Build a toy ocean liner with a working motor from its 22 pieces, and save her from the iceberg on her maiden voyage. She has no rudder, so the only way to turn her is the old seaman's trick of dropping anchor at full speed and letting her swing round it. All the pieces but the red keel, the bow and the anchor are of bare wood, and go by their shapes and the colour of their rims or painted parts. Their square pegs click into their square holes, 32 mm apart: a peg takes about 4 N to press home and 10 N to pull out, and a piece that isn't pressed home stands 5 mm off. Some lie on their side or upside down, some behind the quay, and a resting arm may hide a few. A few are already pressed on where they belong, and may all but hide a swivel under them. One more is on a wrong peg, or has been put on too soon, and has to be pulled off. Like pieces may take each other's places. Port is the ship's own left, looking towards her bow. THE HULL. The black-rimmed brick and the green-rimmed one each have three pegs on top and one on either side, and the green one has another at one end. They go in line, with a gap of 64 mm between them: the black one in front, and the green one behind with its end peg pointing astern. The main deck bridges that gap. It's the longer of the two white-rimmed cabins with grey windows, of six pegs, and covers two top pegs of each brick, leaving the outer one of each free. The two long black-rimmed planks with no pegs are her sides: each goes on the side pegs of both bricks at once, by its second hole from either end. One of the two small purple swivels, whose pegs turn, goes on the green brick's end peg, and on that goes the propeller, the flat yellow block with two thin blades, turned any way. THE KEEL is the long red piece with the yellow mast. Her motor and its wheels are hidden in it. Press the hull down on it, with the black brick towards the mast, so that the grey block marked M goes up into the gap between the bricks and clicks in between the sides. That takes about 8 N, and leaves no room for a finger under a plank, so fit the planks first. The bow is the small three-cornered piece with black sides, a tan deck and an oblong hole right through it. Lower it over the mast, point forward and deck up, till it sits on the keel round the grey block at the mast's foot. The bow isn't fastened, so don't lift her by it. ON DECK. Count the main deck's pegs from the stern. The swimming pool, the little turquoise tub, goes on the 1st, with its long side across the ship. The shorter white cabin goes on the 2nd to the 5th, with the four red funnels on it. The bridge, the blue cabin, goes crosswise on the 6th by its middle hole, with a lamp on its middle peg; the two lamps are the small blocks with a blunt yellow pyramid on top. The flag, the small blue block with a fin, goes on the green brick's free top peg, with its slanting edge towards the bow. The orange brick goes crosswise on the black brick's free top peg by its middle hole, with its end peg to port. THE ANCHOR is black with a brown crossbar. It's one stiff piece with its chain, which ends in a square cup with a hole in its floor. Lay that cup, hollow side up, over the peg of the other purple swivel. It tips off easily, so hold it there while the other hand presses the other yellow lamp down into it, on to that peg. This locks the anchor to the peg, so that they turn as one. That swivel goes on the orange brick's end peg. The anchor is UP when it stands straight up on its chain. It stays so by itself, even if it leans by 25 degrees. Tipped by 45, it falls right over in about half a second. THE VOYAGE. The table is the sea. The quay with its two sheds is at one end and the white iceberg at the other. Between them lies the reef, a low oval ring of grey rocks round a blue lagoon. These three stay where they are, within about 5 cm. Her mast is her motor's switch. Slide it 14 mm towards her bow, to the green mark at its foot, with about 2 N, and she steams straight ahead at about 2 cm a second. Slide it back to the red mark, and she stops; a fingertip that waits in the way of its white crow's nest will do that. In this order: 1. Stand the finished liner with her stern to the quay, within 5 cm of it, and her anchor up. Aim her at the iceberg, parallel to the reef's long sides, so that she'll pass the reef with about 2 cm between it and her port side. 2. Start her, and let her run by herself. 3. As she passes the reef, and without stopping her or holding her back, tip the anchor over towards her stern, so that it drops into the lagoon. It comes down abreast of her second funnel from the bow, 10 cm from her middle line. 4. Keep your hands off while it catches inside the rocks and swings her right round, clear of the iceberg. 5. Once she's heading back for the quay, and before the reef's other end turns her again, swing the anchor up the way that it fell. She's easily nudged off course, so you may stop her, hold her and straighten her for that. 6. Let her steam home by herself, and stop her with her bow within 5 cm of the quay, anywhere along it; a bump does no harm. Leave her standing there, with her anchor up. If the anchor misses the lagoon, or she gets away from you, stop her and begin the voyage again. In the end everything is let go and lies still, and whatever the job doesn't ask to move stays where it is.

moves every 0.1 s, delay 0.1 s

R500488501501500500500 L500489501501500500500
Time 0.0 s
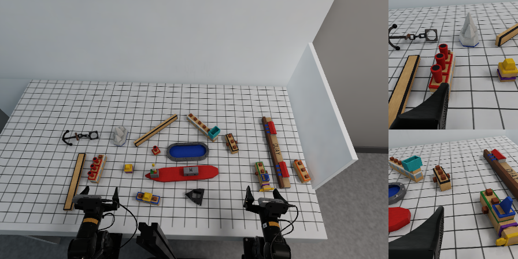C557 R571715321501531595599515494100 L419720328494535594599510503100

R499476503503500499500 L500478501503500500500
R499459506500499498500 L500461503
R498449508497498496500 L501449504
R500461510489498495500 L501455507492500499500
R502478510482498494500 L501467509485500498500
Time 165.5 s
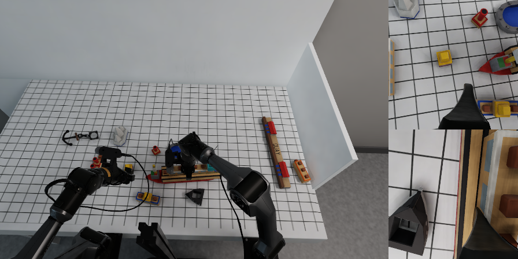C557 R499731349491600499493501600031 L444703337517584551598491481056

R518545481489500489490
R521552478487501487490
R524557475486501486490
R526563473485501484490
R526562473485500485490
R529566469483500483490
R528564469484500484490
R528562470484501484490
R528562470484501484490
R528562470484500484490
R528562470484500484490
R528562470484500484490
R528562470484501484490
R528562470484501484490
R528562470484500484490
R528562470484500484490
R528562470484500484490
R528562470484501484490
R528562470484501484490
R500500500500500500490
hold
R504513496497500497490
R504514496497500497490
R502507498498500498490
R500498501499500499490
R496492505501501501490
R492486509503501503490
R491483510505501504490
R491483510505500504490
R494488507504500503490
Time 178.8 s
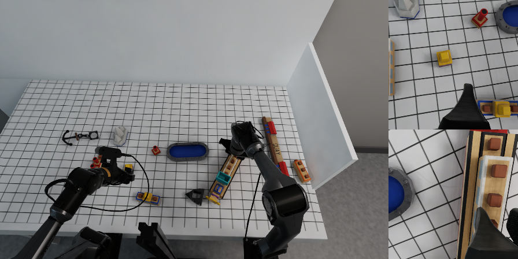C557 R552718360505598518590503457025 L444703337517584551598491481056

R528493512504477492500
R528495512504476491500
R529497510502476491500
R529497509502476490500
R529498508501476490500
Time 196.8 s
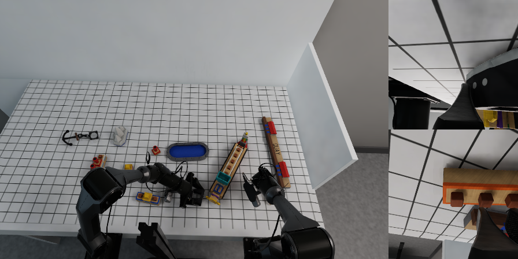C557 R586732329540590515469498595023 L515745322569569479524505597061

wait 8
L500490500
L500480500
L500474501502501499490
L500472502504502499490
L499480503509507498490
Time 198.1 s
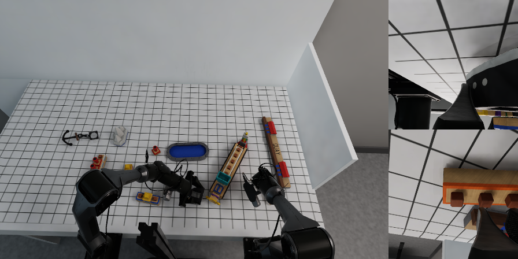C557 R586732329540590515469498595023 L514740323569570481525502597061

L498486505513510498490
L497492506516513497490
L497493507519514497490
L497494509520515497490
L497494509520515497490
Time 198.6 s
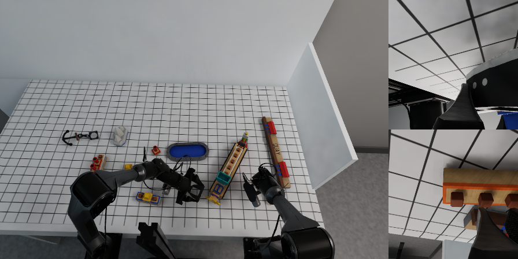C557 R586732329540590515469498595023 L513737325568572483541482589061

L496495511521514498490
L496495512521514498490
L496496513521514498490
L496496513521514499490
L496496513522514499490
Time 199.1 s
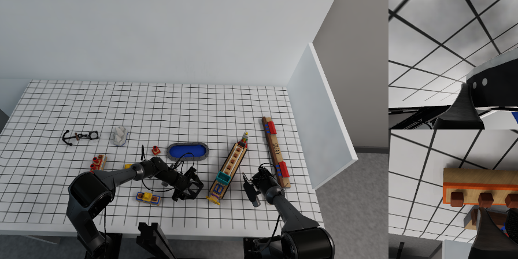C557 R586732329540590515469498595023 L512737328567573487558460571061

L496496513522514499490
L496496513522514499490
L495496513521514499490
L495497513521514500490
L495497512521514500490
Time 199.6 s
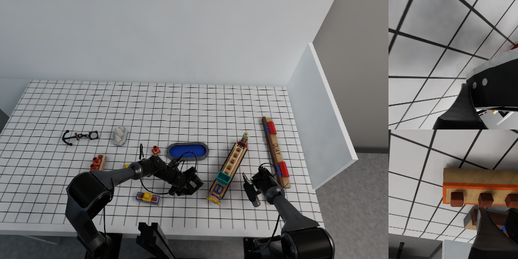C557 R586732329540590515469498595023 L510737332566575493569443544061

L495497512521514500490
L495497512521514500490
L494497512521515501490
L494498511521515501490
L494498511520515501490
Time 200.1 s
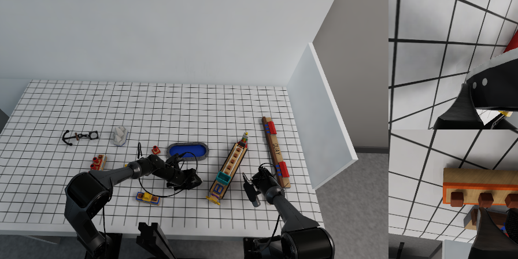C557 R586732329540590515469498595023 L508737336566575499575435512061

L494498511520515501490
L493498510520515502490
L493498511521515502490
L494498510521515502490
L494499510520515503490
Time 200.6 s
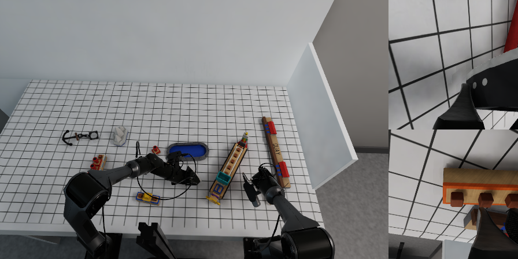C557 R586732329540590515469498595023 L507736339566575504574437478061

L493500509519515503490
L492500509519515503490
L492499510520515503490
L492500509520515504490
L492500509519515504490
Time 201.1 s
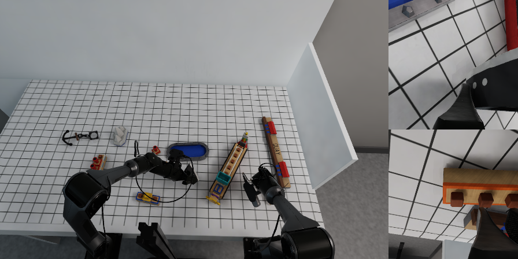C557 R586732329540590515469498595023 L505737342565576508567448447061

L492501508519515504490
L492501508519515504490
L492501508519515505490
L492501509518515505490
L492501509518515505490
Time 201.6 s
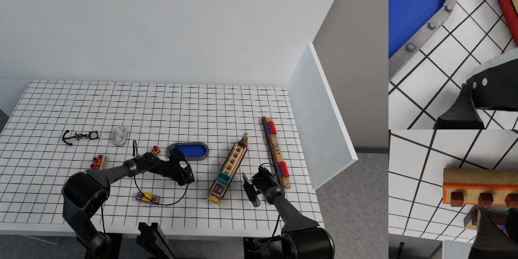C557 R586732329540590515469498595023 L503738345564576512554468422061

L491502509518516505490
L491502509518516505490
L492504507517515505490
L492505507516513505490
L493507505513510505490
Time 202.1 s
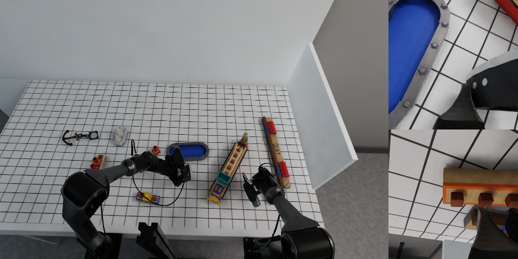C557 R586732329540590515469498595023 L500739347563576515536489407061

L494508505510507504490
L496511504505504502490
L497513502
L498513501
L499510501
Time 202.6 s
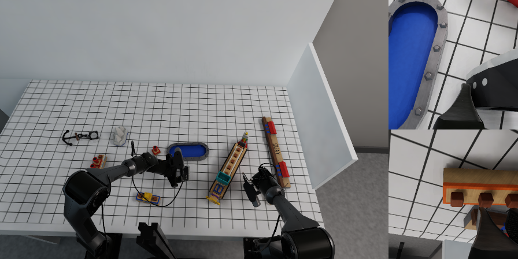C557 R586732329540590515469498595023 L499742348562577517525501403061

L499509501
L498510501
L498511500
L498509500
L498506500
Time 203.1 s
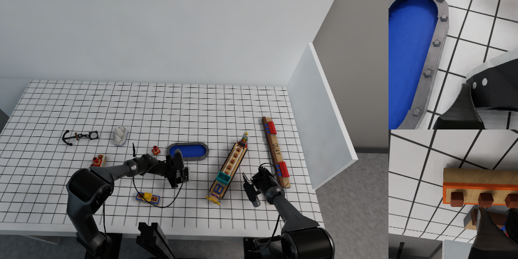C557 R586732329540590515469498595023 L499745349562577518525502403061

L498503501
L498503500499497500527
L498503500499497500527
L498503500499497500518
L499502500
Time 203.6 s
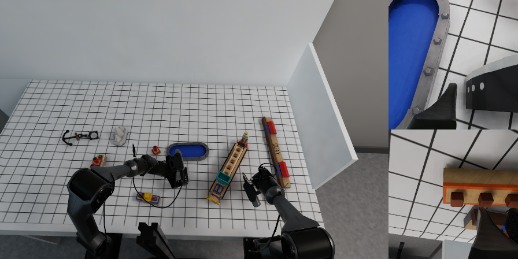C557 R586732329540590515469498595023 L498746349562576519526502404086

L499502500
L498502500
L498502500
L498502500
L499502500
L499502500
L499502500
L498502500
L498502500
L498502500
L499502500
hold
L499502499
hold
L499502500
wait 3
R496492507501501502477 L493494498
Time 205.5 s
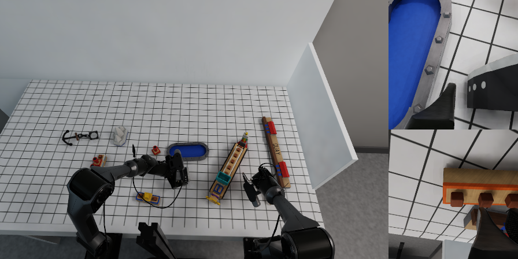C557 R586732329540590515469498595023 L498746349562576519527502404087

R491483514502502504477 L487487496
R484478521503503507490 L485482494
R479477524503503509500 L485480493
R477480523502503509500 L488482492
R474484522501503510500 L488482491
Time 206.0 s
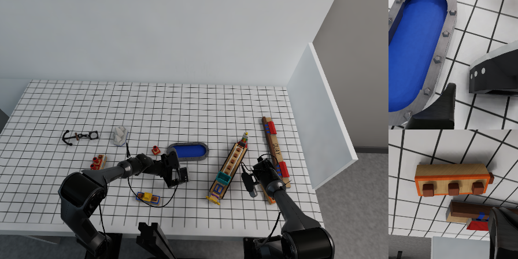C557 R581724337533592520472490596000 L494741349561577521530503405087

R470486522500502511500 L488482490
R469487521500502512500 L488482490
R466488520499501513500 L487477487500505501500
R464490519498500514500 L486472483502507503500
R463491518498500514500 L485470481503508504500
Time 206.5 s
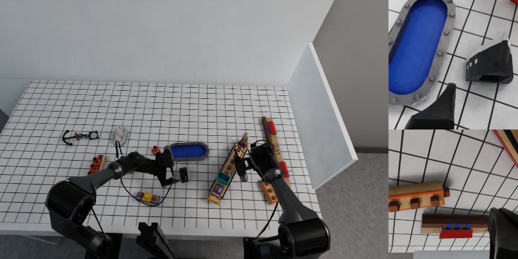C557 R568715348517596522478482596000 L488732346561577520527504404087

R461493517497499514500 L480469480504507506500
R459494516496498514500 L475469480505506508500
R459496514496498514500 L472470480505505510500
R458498512495497515500 L468473482506502512500
R457499510495497515500 L465474485507500513500
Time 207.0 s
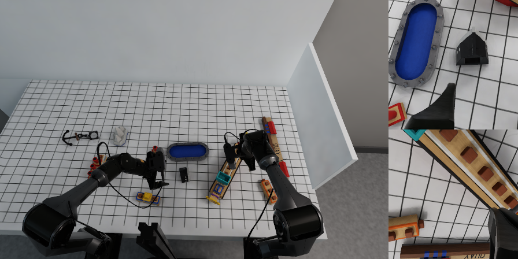C557 R553711356497598520480479596000 L478720339555581521518513403087

R457500509494497515500 L464475488507499513500
R456503507494497515500 L461476490508497513500
R455505505493496515500 L459477492509494513500
R459506503493496514500 L462480494509493512500
R458508501492496513500 L462481496508492511500
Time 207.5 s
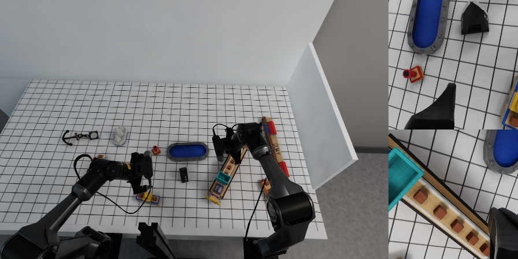C557 R536711359476596513480481596000 L463712335540586533518528406087

R457511499491496514500 L461482497508491511500
R460512498491497513500 L465484497507492510500
R461516495490497512500 L469486499507492508500
R464519494490497511500 L473488500507493507500
R467520493490497510500 L477489501506493506500
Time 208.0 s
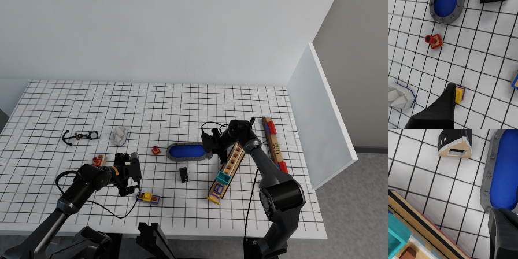C557 R520716359459591501478489597000 L451706335526586545523540411087

R477515495493499507500 L484493500504495504500
R482514496495500505500 L488497500503496503500
R486514496496500503500 L491498501502497502500
R488516495496500503500 L492500501502497502500
R490517495496500502500 L493500501502498502500
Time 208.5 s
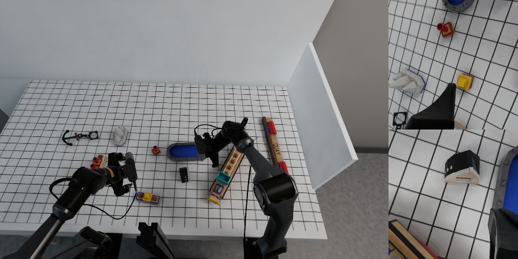C557 R513721356453588493477495597000 L447705335521585549526544414087

R492515496496500502500 L493500501502498502500
R494512498497500501500 L495498502
R495512498 L496498502
R496513497 L497498501
R496513497498500501500 L497498501
